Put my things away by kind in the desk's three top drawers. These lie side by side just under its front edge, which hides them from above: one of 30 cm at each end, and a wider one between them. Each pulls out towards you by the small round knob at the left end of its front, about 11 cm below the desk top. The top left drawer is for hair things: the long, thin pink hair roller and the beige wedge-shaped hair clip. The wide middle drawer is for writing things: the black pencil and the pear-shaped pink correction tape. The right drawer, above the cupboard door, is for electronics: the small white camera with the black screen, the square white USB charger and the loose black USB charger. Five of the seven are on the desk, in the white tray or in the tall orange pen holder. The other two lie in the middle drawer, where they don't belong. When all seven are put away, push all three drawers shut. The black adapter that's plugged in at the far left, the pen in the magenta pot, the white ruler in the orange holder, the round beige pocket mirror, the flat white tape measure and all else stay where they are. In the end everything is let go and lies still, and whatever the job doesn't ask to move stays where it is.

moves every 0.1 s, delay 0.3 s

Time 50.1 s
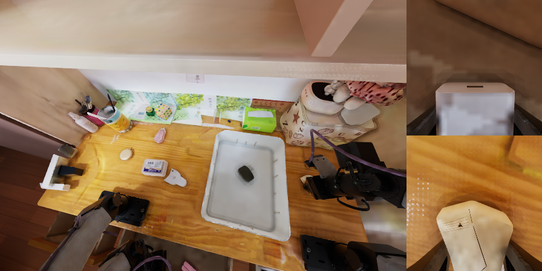C561 R589640270498599512599500513043 L443676198508592461403498477055

R500466486495501500490 L493483516506501503490
R491449491499498500490 L498476514506500502490
R483437493500495499490 L502471512506499501490
R465430505506486498490 L521466505507494498490
R452430514510480497490 L538463497508490495490
R437447517509471494490 L558462492509482495490
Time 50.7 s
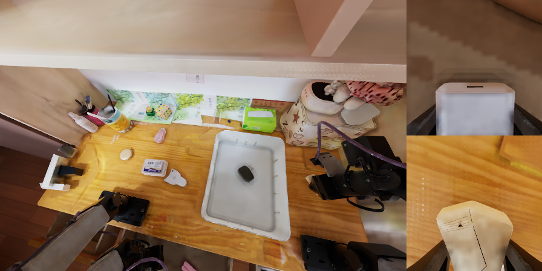C561 R588629269499599511599499515043 L441671205506595470403499477055

R430461519508466491490 L570460490509477496490
R425479518505464487490 L575465494510472499490
R424486519504464484490 L575470497510470501490
R423489519504466484490 L576472496508470502490
R423490519504468484490 L576474497507471502490
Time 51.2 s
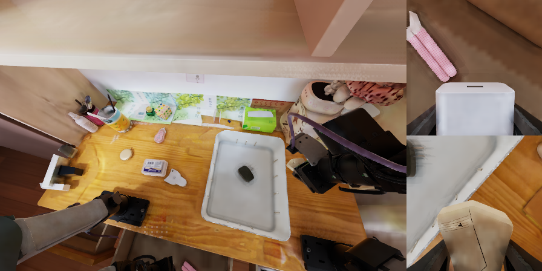C561 R562607277498597522585490552043 L462657199518596477408508461055

R424491517503471486490 L577471497504471501490
R425492515502473487490 L579469495501472500490
R428494513500476491490 L579469495498473498490
R431497511498479494490 L578471495497474497490
R436501508494482500490 L577472496495476495490
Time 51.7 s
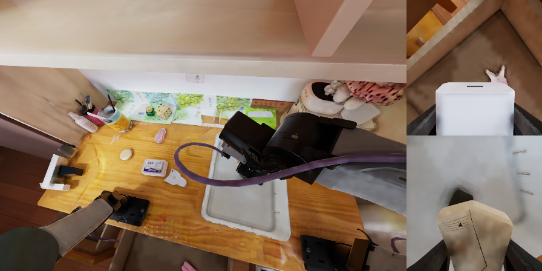C561 R526606284505597525550476583043 L496646194526596490428513432055

R438504505490484504490 L577472495494477494490
R440517504484485508490 L578472495491478491490
R439528505481486512490 L580472495490478489490
R447545508482488512490 L583473495486479484490
R455555510484490512490 L587473494484480481490
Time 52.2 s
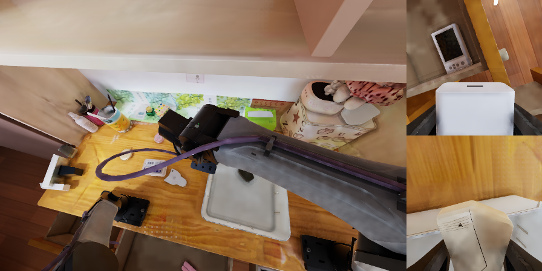C561 R494608291499597524529477593043 L529637189536593493452512413055

R476553509489494507490 L585483496482483478490
R489546508494497505490 L585490496481485475490
R497530504497498503490 L557513503486490482490
R499520501498498503490 L535530507492494489490
R499512500498498503490 L518531508495497493490
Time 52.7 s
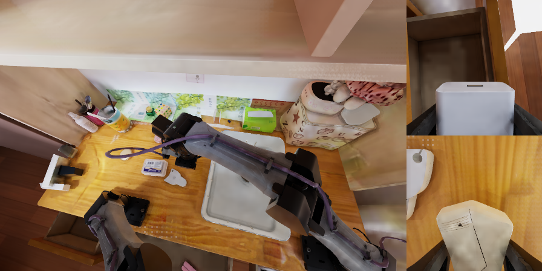C561 R477630295489599506521496598043 L561633185555583489474505404055

R501511499497498502490 L515527507496498494490
R501505499498499502490 L515523506495498493490
R500500500498499502490 L517521507495499493490
L517522508495499493490
L517524508496499494490
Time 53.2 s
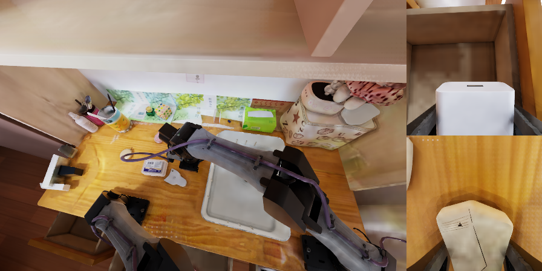C561 R477640294490599505521498598043 L567650189559580490479502402055

L516524507496499494490
R502500499 L515523505496500494490
L515514500496500494490
L516506496496500494490
L512503495496500496490
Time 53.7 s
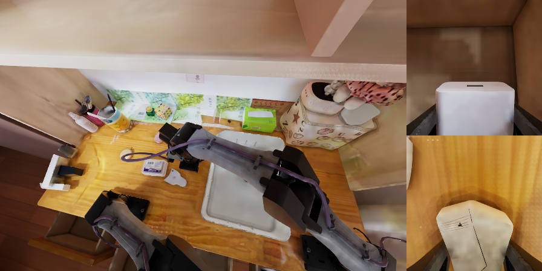C561 R477640294490599504521498598043 L568666193559580491482502402055

L509502494497500498490
L505500496497500500490
L501502497498500503490
L500501498498500503490
L501500498498500502490
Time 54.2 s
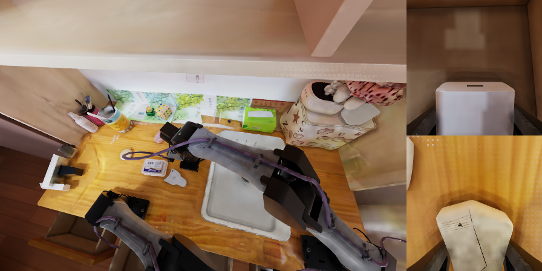C561 R477640294489599503520500598043 L567674194559580491482502402055

L501500498
L502500498
L501502498
L501504499
L501504499
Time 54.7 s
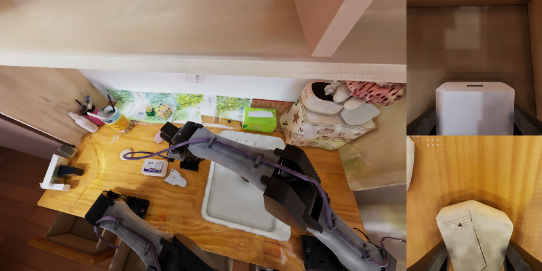C561 R477640294488599503520500598043 L567674194557581491482503402055

L501504499
L501504499
L501504499
L501504499
L501504499
L501504499
L500503498
L500503498
L500503499
L500503499
L500503499
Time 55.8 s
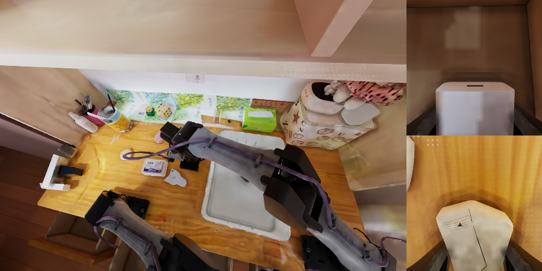C561 R477640294488599503520500598043 L568674194557581491482502402055

L499503500
L499503500
L499503500
L499503500499501500514
L499503500499501501509
L499503500499500501508
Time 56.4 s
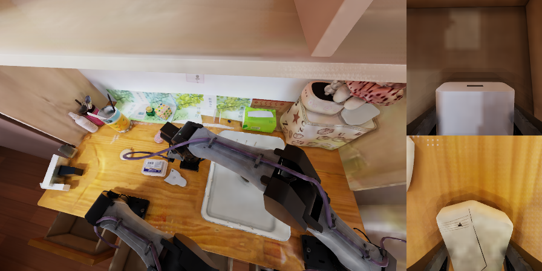C561 R477640294488599503520500598043 L568674193558581490482501402055

hold
L503494501
L504491501
L506473498
L507456496500499497500
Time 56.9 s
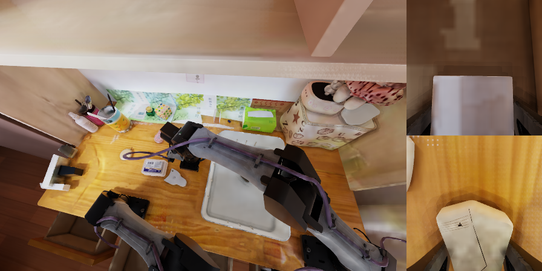C561 R477640294488599503520500598043 L566677193556582489481500402064

R500499500500500500518 L505446495
R500499500500500500518 L504437494501500498500
R504489497499500498517 L505421496
R507478495498500497500 L506409495500500496500
R508465494498498497500 L506398495499500495500
R505454496499497499500 L506394494499499495500
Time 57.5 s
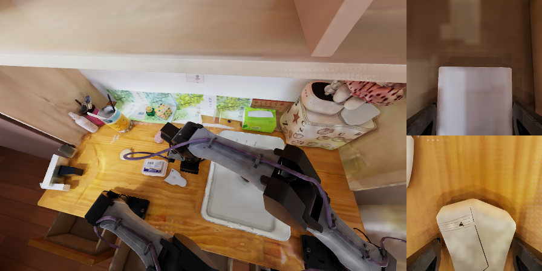C561 R478640294489599502520500598059 L565674194552585490482500402064

R513433496500490503500 L501397496500500496500
R524416494501483506500 L497400497501500497500
R540418493503473506530 L470416500504502504500
R549427494506465507530 L446430502507504510500
R554454492507459505516 L426451502509506513500
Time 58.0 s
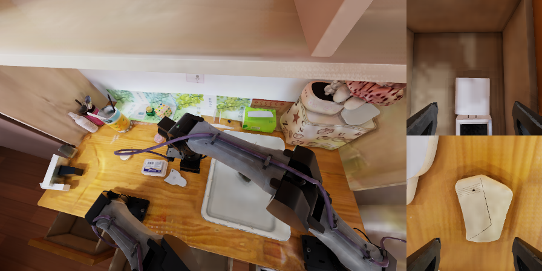C561 R482629292493600499515502599060 L566649192553584490482500402064

R552477492507455503500 L418467501508508513500
R550496493505455505500 L418483500506509510500
R548503493504457508500 L422490500504509507500
R547507495502464513500 L426494499501510504500
R542507497501470516500 L428494496499511502500
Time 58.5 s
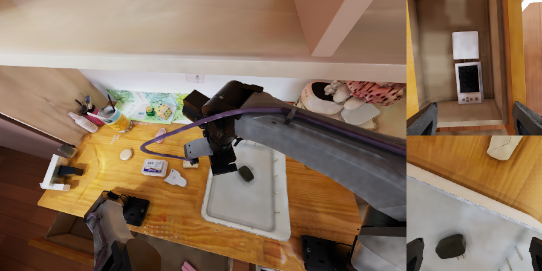C561 R505609288491600498476500597089 L543636192537593495474505403064

R531510499501479516500 L428496494496512500500
R522513500500485515500 L428500492494513499500
R512512499500491511500 L432507493492514499500
R506508499500496508500 L436512493492514498500
R498500502501498506500 L449520496494512499500
